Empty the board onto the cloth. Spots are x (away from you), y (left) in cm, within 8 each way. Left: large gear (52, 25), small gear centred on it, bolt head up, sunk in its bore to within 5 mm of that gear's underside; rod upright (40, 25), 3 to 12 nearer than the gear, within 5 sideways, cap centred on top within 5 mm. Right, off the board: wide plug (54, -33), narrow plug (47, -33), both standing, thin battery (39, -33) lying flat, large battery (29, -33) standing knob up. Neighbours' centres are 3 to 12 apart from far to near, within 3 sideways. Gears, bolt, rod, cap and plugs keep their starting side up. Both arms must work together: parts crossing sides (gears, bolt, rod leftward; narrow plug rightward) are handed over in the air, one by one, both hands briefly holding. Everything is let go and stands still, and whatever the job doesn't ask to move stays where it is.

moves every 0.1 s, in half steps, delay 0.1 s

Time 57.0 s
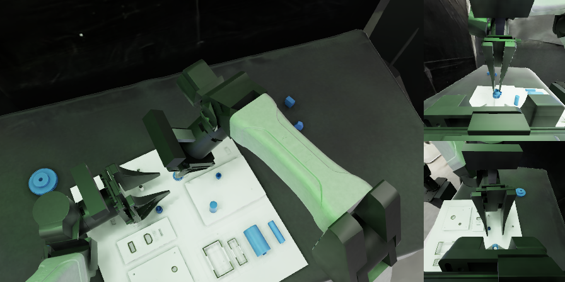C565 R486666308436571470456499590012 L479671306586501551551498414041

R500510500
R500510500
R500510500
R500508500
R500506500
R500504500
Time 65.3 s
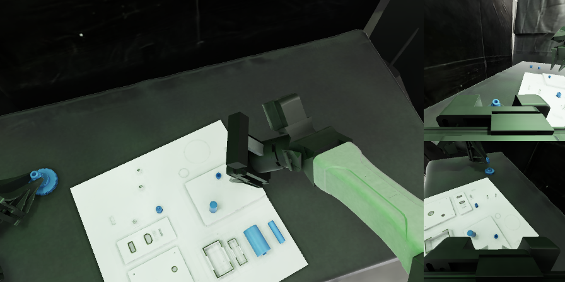C565 R514677313427568507507497600032 L411678312552500585585502448019

R508482511510504500500 L486532508
R507484510507504500500 L491524504500500500500
R505490506506502501500 L494518505
R504498502 L497514502
L497510502
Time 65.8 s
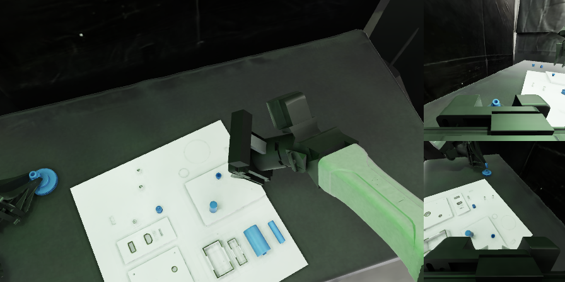C565 R514675315427567512509492599032 L407683314552500586586501448019

L498508501
L498506501
L498506501
L498506501
L500504500
hold
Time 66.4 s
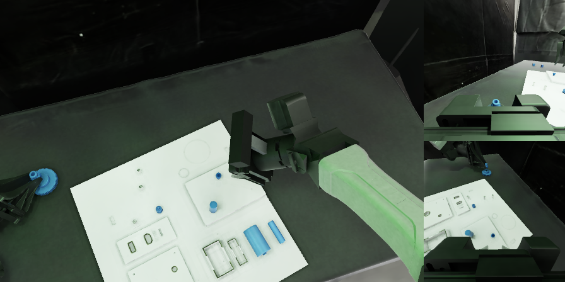C565 R515675315427567512509492599032 L407684314552500586586501448019

hold
hold
hold
hold
hold
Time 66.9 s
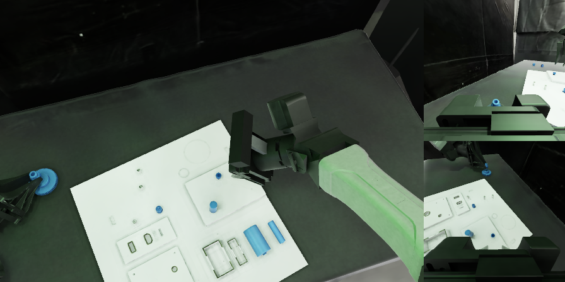C565 R515675315427567512509492599032 L407684314552500586586502448019

R490508497499498498500 L502504499
R483516497496496498500 L502506499497500500500
R473530497492494496500 L502510499
R463544500491492494500 L502514499
R460546502489490495500 L506518501495500496500
R462538505492492496500 L507520503494500495500
R470524510496494498500 L507520503494500495500
R473518510496496498500 L507516503495500496500
